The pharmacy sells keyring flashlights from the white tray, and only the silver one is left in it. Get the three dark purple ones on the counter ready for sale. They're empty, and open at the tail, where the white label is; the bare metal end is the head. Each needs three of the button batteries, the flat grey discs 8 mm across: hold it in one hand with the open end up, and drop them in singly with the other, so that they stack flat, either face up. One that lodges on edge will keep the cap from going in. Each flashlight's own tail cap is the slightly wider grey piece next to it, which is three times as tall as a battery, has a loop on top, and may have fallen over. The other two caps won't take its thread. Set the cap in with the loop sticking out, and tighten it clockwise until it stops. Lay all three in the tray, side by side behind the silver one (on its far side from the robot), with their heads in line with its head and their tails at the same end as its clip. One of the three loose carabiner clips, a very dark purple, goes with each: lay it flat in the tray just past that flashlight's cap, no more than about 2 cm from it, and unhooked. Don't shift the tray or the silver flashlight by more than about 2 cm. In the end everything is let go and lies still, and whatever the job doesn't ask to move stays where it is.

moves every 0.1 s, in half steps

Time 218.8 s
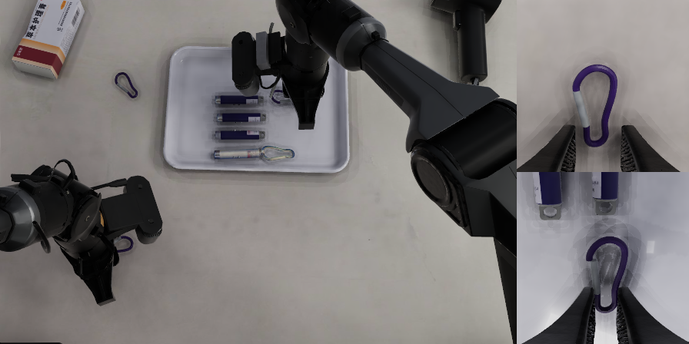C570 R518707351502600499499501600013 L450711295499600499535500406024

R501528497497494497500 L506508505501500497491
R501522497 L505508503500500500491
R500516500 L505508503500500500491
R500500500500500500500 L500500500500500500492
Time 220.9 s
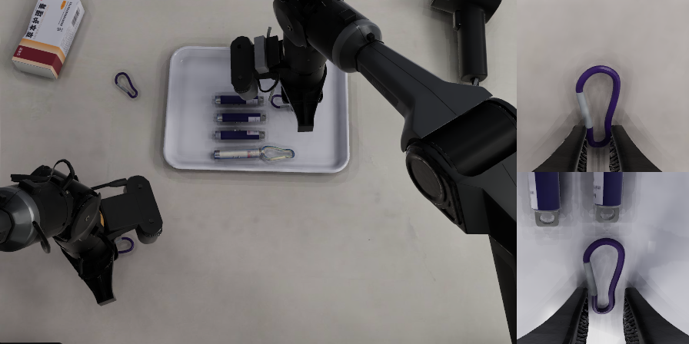C570 R518710351502600498498502600021 L450711295499600499535499406013

R502466499503500503500 L500456500
R506442498508502506500 L511438515498502501500
R512416498511504507500 L525426534498506501500
R553412490508530506500 L556434571500512500500
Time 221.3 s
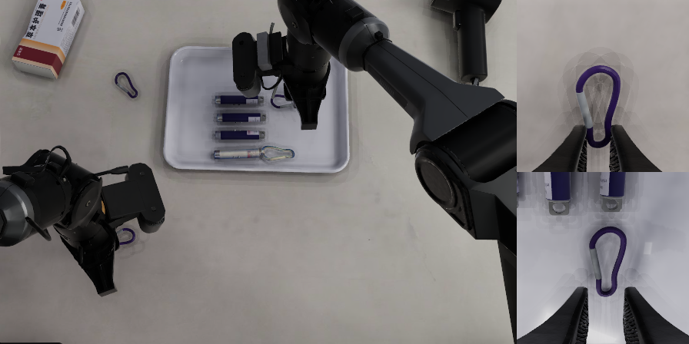C570 R519704351501600501498499600021 L453704298499600498534499406013

R590422480503556503500 L580446594502516499500
R628438462497582499506 L596450606504520499500
R648446451495596497506 L602450604506522498500
R650448438501604502508 L605444599509522495500
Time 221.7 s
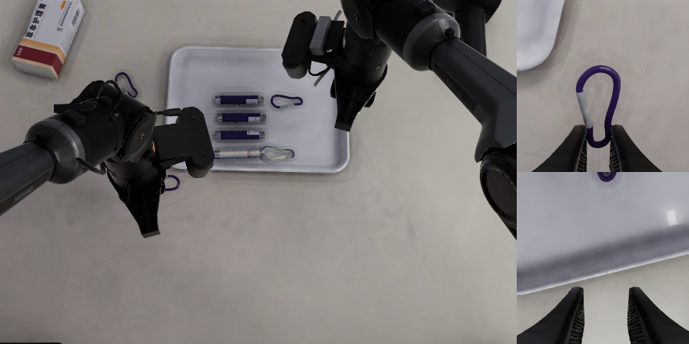C570 R538695344502600498538501592027 L468698316501600502525501403013

R649446432510606505505 L605438595511522494500
R641446422519608509506 L610444591511522494500
R632446414526610511500 L615450587511522494500
R622448407532608515506 L618478582508522498500
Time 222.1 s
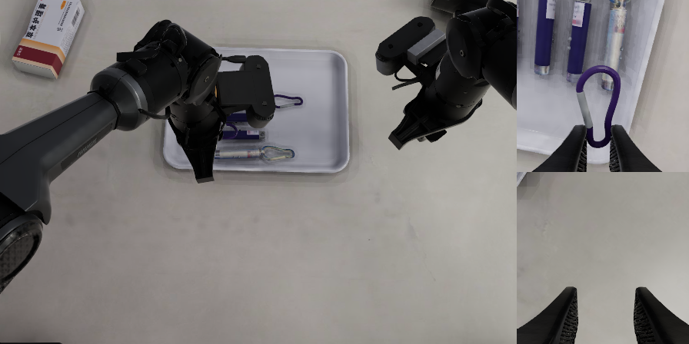C570 R558688332500600504579498561034 L485692330506600507516506401013

R612450402536608516500 L617500579504522499500
R587458416535590516500 L605528568499520503500
R564464432532572515500 L593544555497518505500
R537476463522542510500 L563544533495512506500
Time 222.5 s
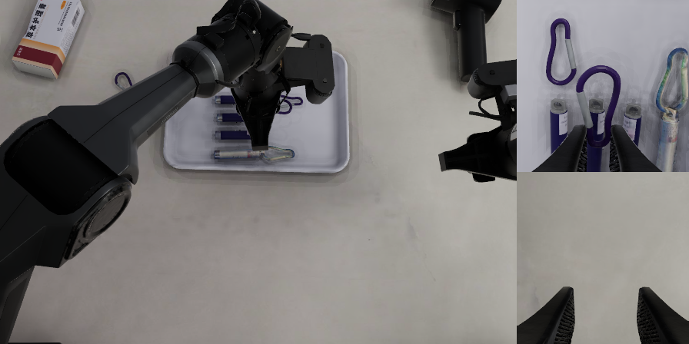C570 R573682318499598521599498512037 L503699343507600507505507400013

R518484484514522504500 L539538517495508506500
R507490496507508502500 L517528507495504506500
R504492499506504500500 L506522505495502506500
R504492499504504501500 L503504503
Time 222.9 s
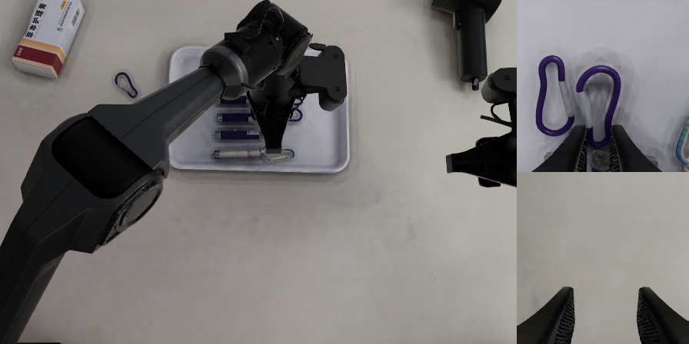C570 R575681316499597525600500504037 L508709344503600503502503400013

R504492499504504501500 L503490501
R504494499 L503480501
R504496499 L503478501
L503478501
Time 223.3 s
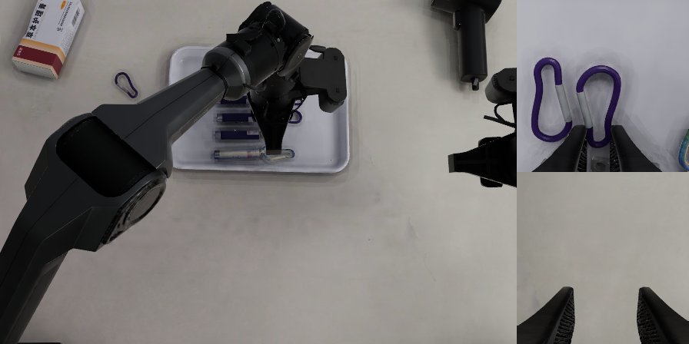C570 R575680316499596526600500503037 L508710344503600502502502400013

L503478501
L503480501
L501484502
L501488502
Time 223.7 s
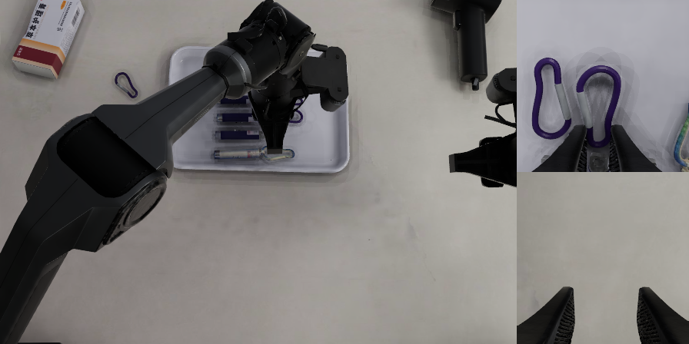C570 R575680316499596526600500503037 L508709344502600502502502400013

L501490504
L501490504
L501494502
L501496502
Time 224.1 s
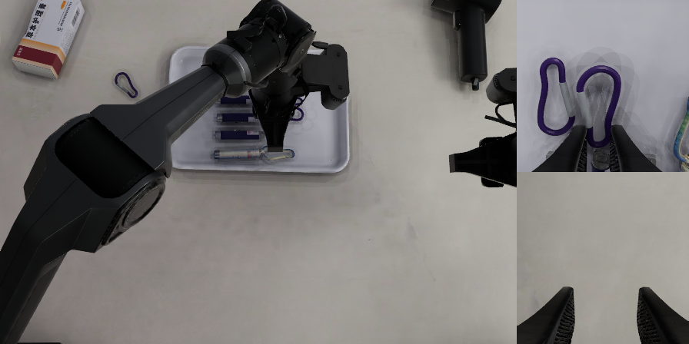C570 R575680316499596526600500503037 L508708344503600503502503400013

hold
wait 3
L497506499499500503500
L497512499
L497516497497500503500
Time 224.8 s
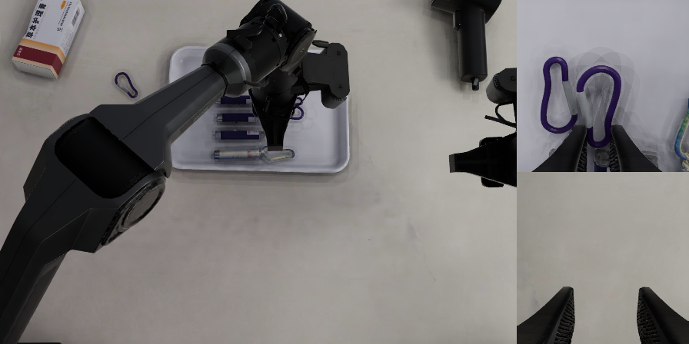C570 R575680316499596526600500503037 L508707345502600503502503400013

L496522495
L496526495495498504500
L496530493495498504500
L496528495495498504500
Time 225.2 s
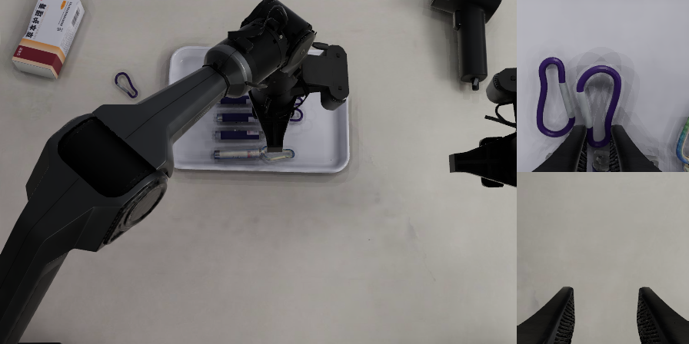C570 R576680316499596526600500503037 L508709344502600502502502400013

L496522495
L497518497496500501514
L497514497496500501508
L499514496
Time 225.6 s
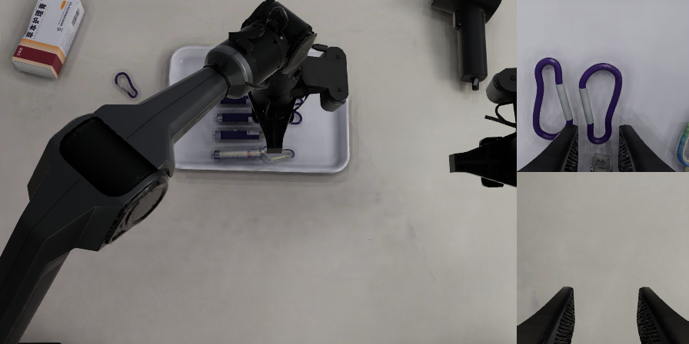C570 R576680316499596526600500503037 L508709344501600502502502400022

L497514497
L497512497
L499508498
L499506498
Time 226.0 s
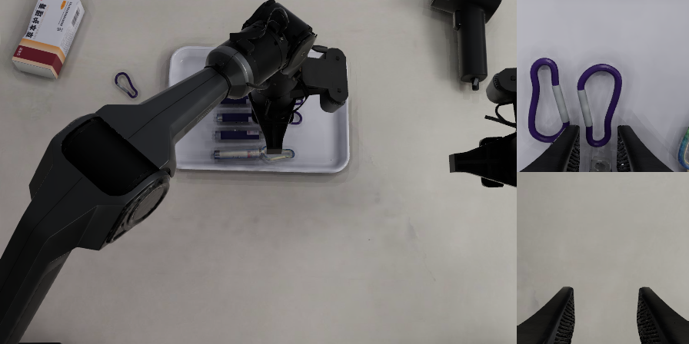C570 R576680316499596526600500503037 L508710344501600501502501400021

L499486498502500499500
L499468498505500496500
L496442499506498494500
L493418504512496490500
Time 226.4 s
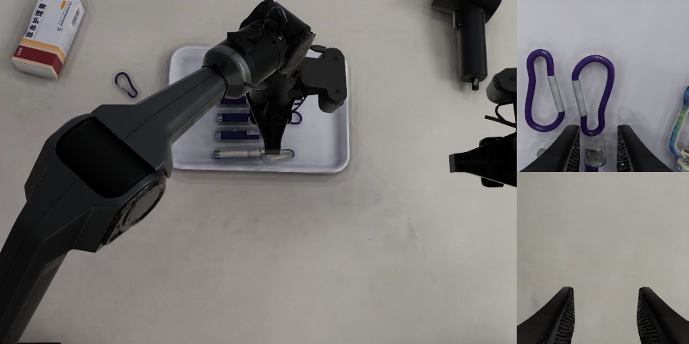C570 R576680316499596526600500503037 L507707343501600502502502400021

L472426519509462489500
L450446528503426491500
L420470538498392492500
L403482539494374494500
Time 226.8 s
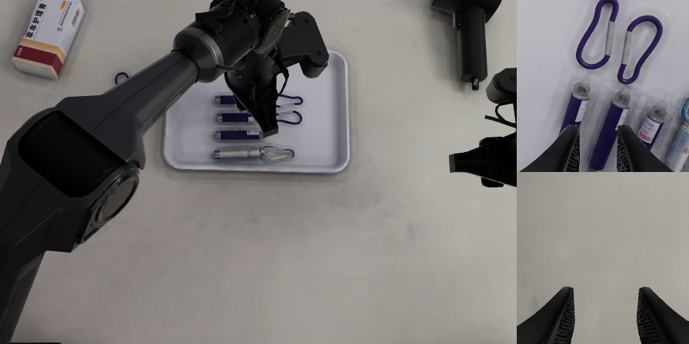C570 R576680316499596526600500503037 L498701347502600504539502408021

L400482536494368494500
L401480531494368494500
L403480526496368495504
L404484522496368495500
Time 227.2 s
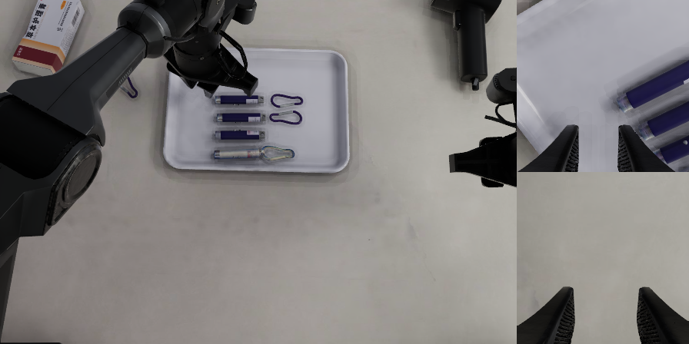C570 R576680316499596526600500503037 L482700352500600501591500458023

L403492518497368497500
L404498515497368497500
L407508512497370499500
L411516511499374498500
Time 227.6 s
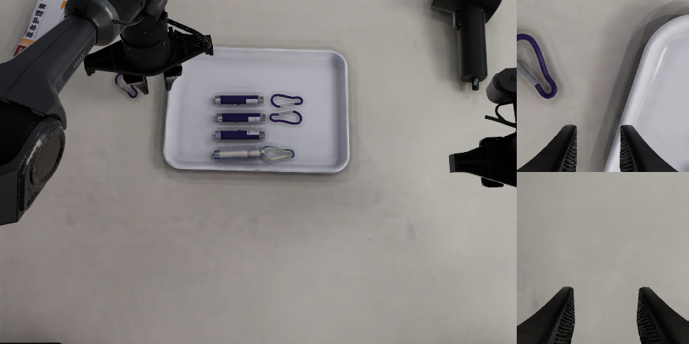C570 R576680316499596526600500503037 L467702352498600496598502520024

L436526510502404499500
L455532510504432499500
L478534511506464498500
L492542509506484498500
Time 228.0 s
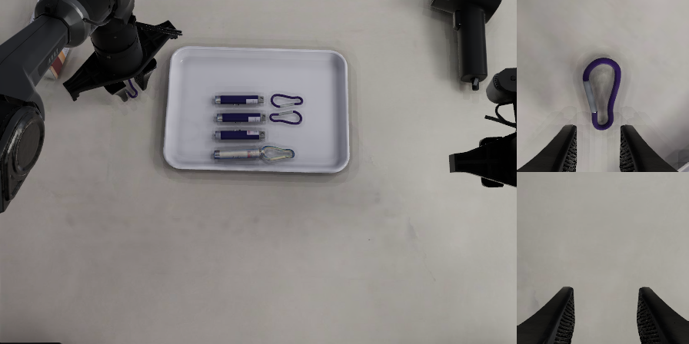C570 R576680316499596526600500503037 L458707353498600496580504560024

L500538506504494499500
L502532506
L502516506
L501508504
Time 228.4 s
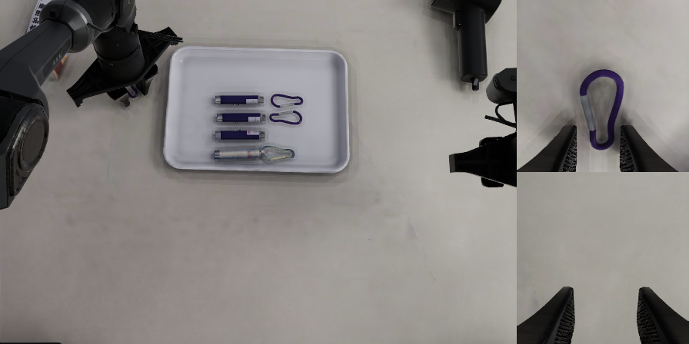C570 R576680316499596526600500503037 L458711354498600496579504562024

L499508504
L499508504
L501508504
L501508504
L501508504
L501508502
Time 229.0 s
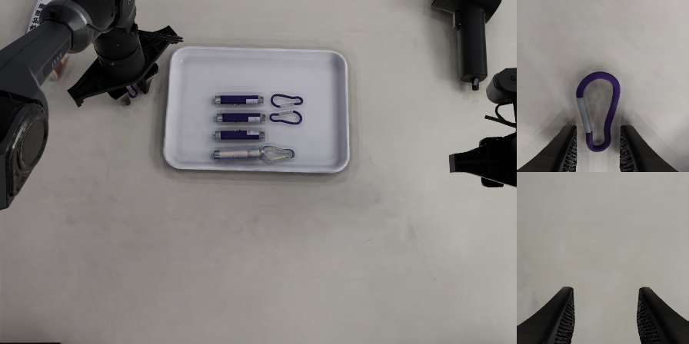C570 R576680316499596526600500503037 L458711354499600497578502562024

L500508500
L499506498
L499506498
L499506498
L499506498
L499506498
L499506498
L499506498
L499506498
L499506498500500500495
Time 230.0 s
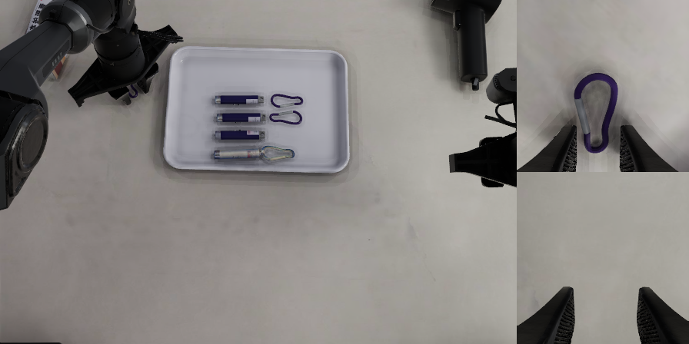C570 R576680316499596526600500503037 L458711354499600498578502562024

L499506498500500500495
L499506496498500501491
L496506495498500501494
L496506495
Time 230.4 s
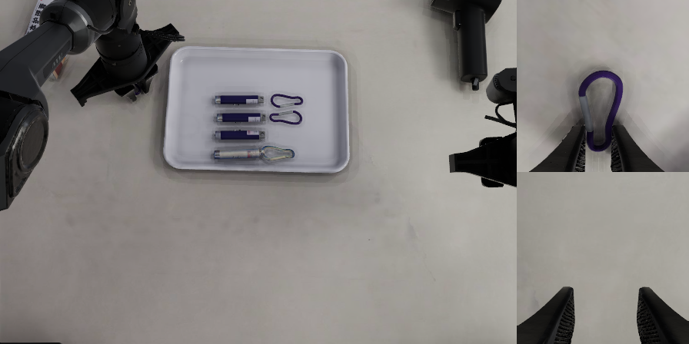C570 R576680316499596526600500503037 L459711355500600500578500563015

L495506491
L496506493
L496506493
L496506493496502501495
L496504493496500501495
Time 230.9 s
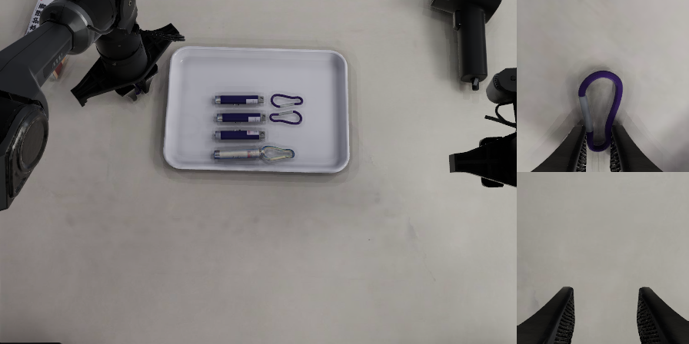C570 R576680316499596526600500503037 L459711355501600500578500563014

L495504491495502504494
L495506491495502504495
L496504493496500501495
L496504495496500501505
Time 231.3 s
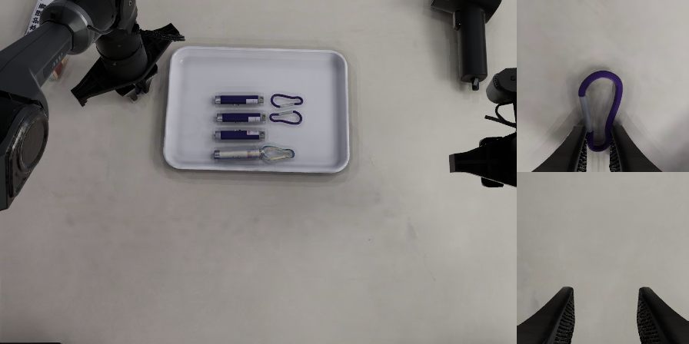C570 R576680316499596526600500503037 L459711355501600500578499563013

L496504495
L496478495
L496452493
L508430491498512501500
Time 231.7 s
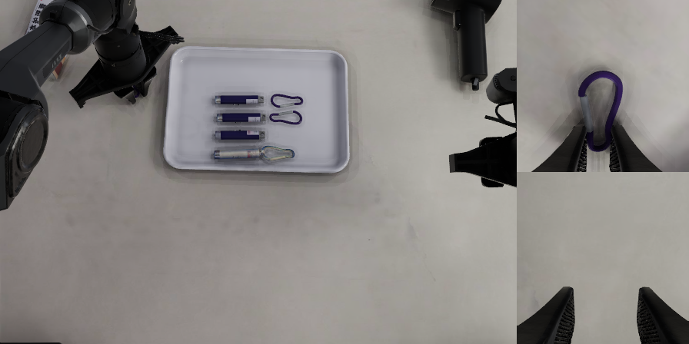C570 R576680316499596526600500503037 L458711353500600496578503563013

L520410498502524499500
L555414508510564497500
L585424511515598495500
L608442502517622493500
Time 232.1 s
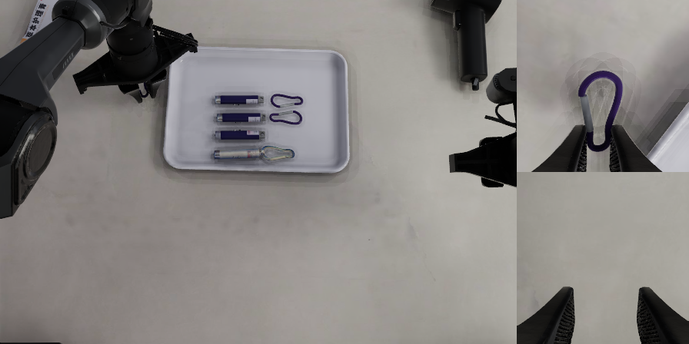C570 R576680316499596526600500503037 L463706351498600493591504541013

L614452496517630493500
L613458492515632493500
L612460490515630493500
L612462484513630494500
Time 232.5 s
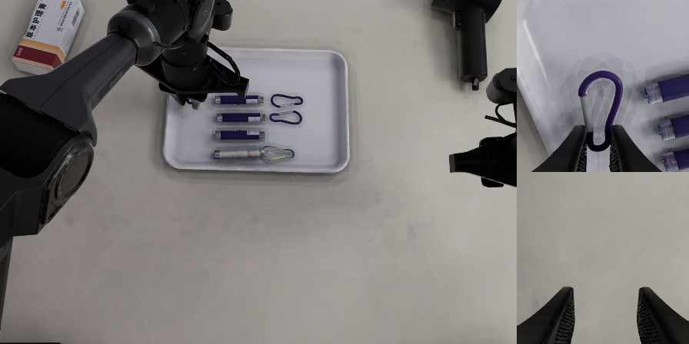C570 R576680316499596526600500503037 L479704348499600497596500471013

L610464478513632496500
L611464472513632496500
L611464467513632494500
L601466468513622494500
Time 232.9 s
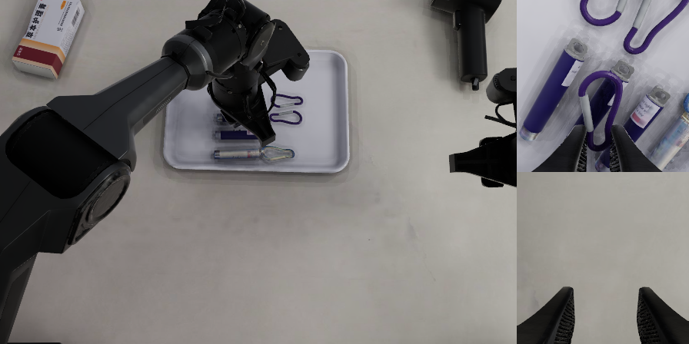C570 R576680316499596527600500503037 L495705342499600499552500415013

L592468471513612494500
L569480480509578495500
L550490493505546496500
L533500504502520499500
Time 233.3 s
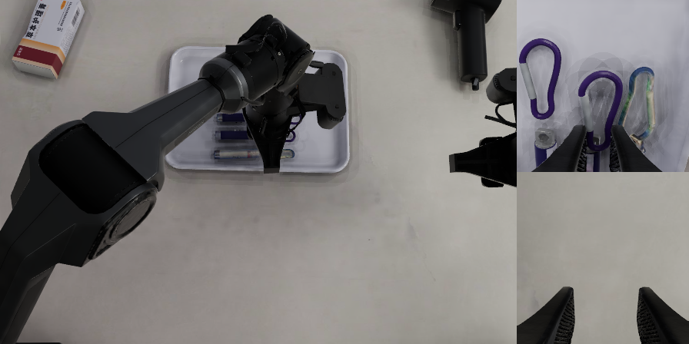C570 R576680316499596527600500503037 L506708336499600498504499400013

L522506510500510500500
L516492510
L513482508
L513478507505502496500
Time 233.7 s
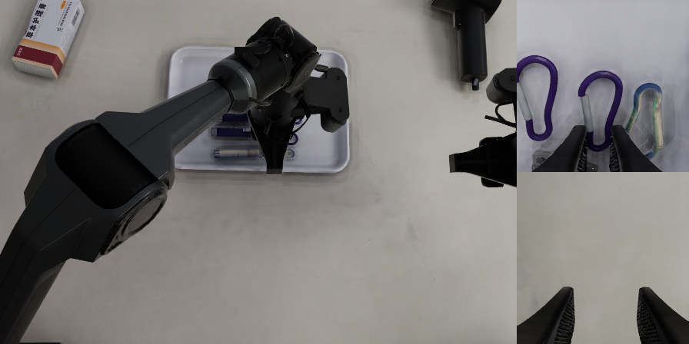C570 R576680316499596527600500503037 L507710336498600497502497400013

L511478507505502496500
L511478507505502496500
L511478509505502496500
L511480507505502496500
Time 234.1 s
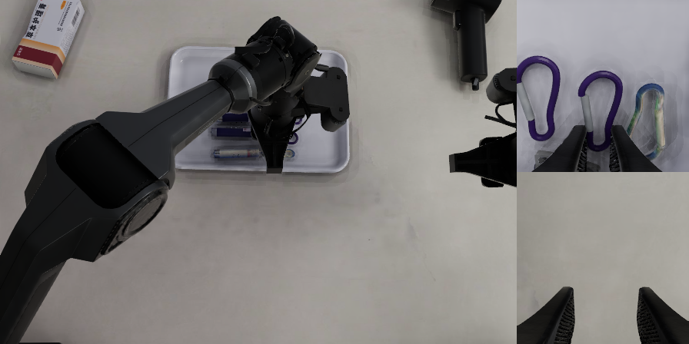C570 R576680316499596527600500503037 L507710337497600498502498400013

L508480506
L508482504
L508484504
L505486503
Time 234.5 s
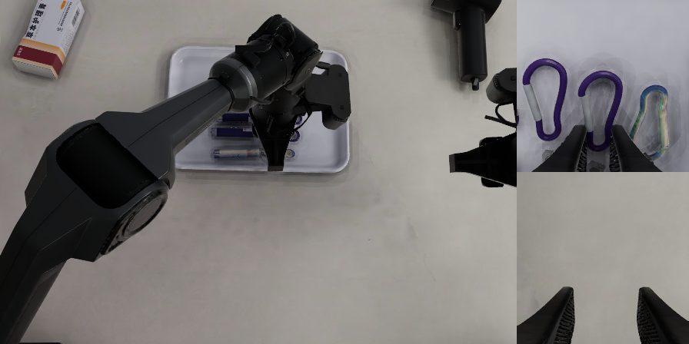C570 R576680316500596527600500503037 L507709337498600498502498400013

L504488501
L502492499
L502496499
hold
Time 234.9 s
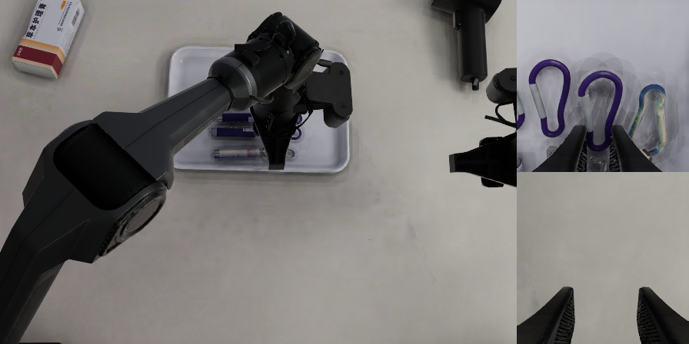C570 R576680316500596527600500503037 L508708338499600499502499400013

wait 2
L499506498500498500500
L499510498498496501500
L499514498
L499518498
L499522498498494501500
L499526498498492501500
L499526498498494501500
L499526496
L499522496498496501514
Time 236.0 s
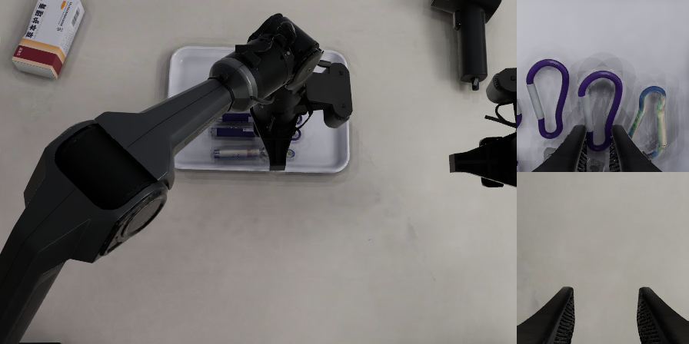C570 R576680316500596527600500503037 L508709337498600499503499400015

L499522498498496501508
L499520498
L499520498
L499516498
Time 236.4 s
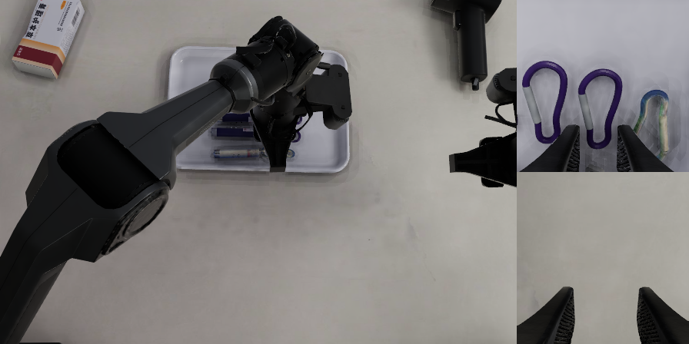C570 R576680316500596527600500503037 L507710337498600499504499400021

L499510498
L499508498
L499486498501500497500
L500466500
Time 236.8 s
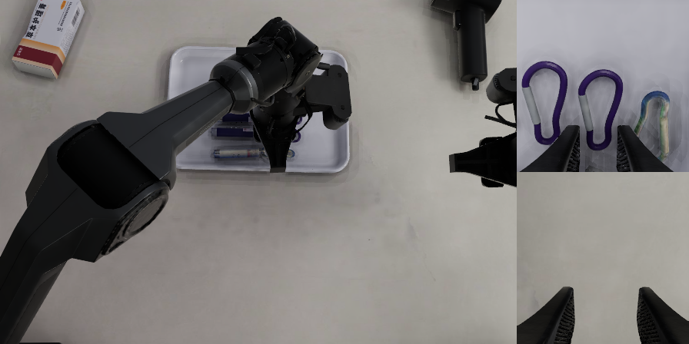C570 R576680316500596527600500503037 L507710337498600499505499400021

L496440499506500494500
L491412499508500491500
L453408496504480492500
L412420492496462495500
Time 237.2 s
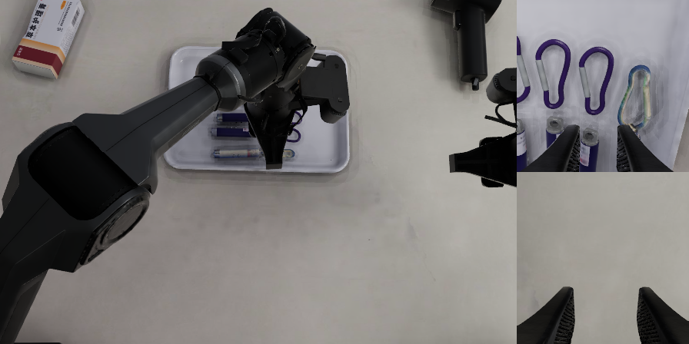C570 R576680316500596527600500503037 L504701336501600501509501400021

L371436484494442494506
L350444478495432491506
L349444468505426484507
L356444461512424479500
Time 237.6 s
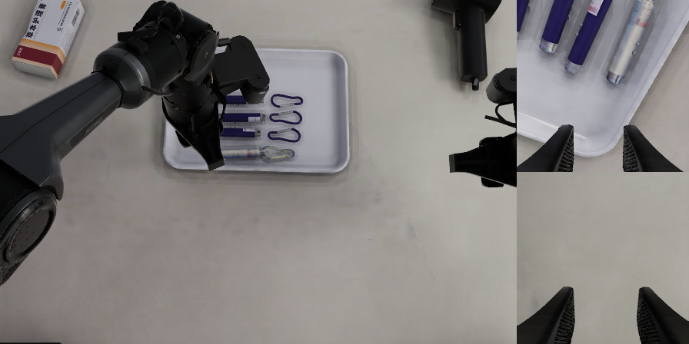C570 R576680316500596527600500503037 L480693330504600499545497411029

L363444451522422476505
L369444445527422473500
L397452453528434475500
L423460461525448480500
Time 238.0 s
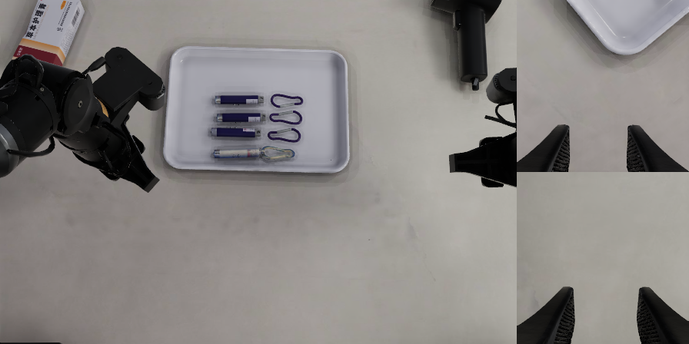C570 R576680316500596527600500503037 L459686320513598515576499436032

L459472482517470486500
L484480495510486493500
L497484503507494496500
L499486504505496496500
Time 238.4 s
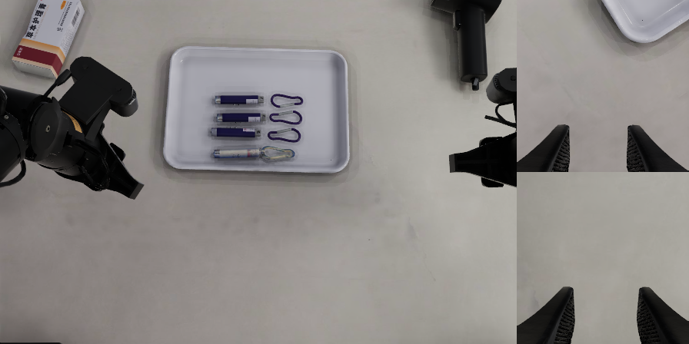C570 R576680316500596527600500503037 L455685318515597520582499443032

L499486504
L499486504
L501490504
L499492504
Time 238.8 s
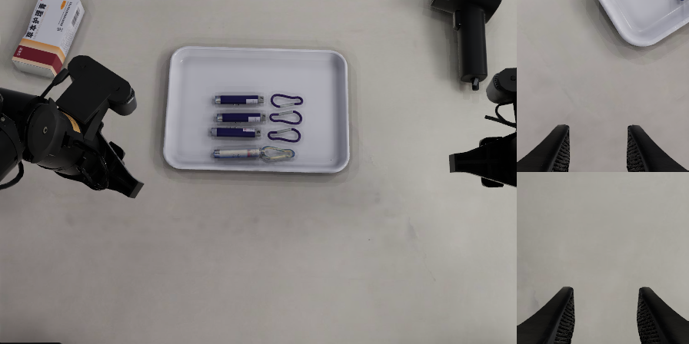C570 R576680316500596527600500503037 L456684318516596521582499443032

L499496503
L501496502
hold
hold
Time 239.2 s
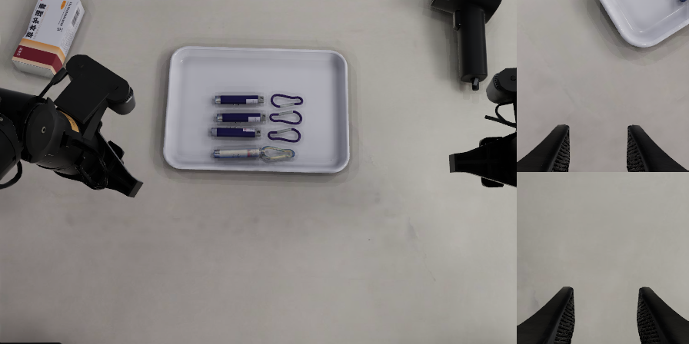C570 R576680316500596527600500503037 L456683318516596522583499444032

hold
hold
hold
hold
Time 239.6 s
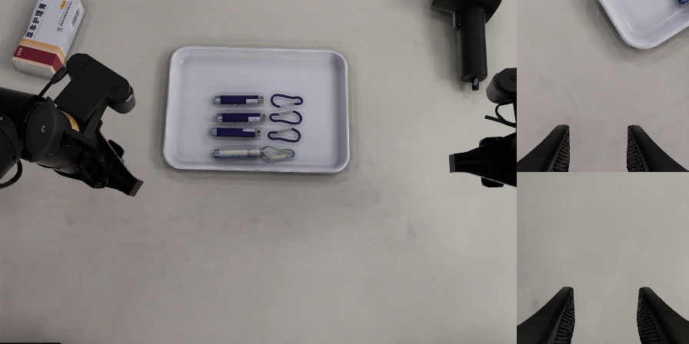C570 R576680316500596527600500503037 L456683319516596522583499444032

hold
hold
hold
hold
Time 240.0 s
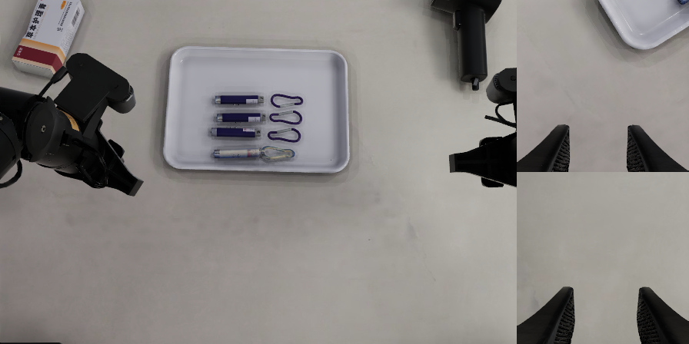C570 R576680316500596527600500503037 L456683319516596522583499444032

done
